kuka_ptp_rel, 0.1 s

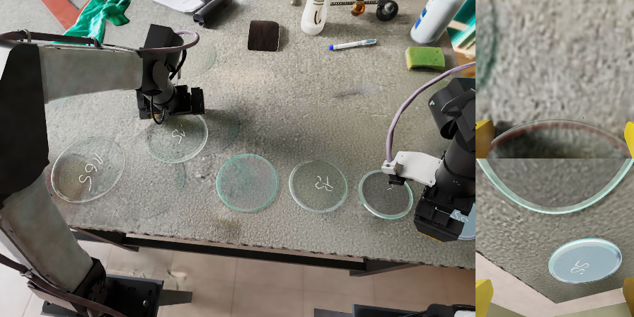R joints 1 87 55 -66 16 -59, 215 -318 68, -12 -27 -96, 88 -48 2, 94. L joints -10 113 70 -27 -8 -20, 424 230 13, 36 8 -93, 20 -98 -1, 94. Camera 30 8 556, 45 9 -89, 11 -99 -4

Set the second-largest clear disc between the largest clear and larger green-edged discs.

R: PTP_REL {A1 -2.52, A2 -0.21, A3 -0.14, A4 0.07, A5 -0.36, A6 0.08}
R: GRIP(93.6)
L: PTP_REL {A1 -0.26, A2 -0.98, A3 -1.33, A4 0.45, A5 0.05, A6 0.23}
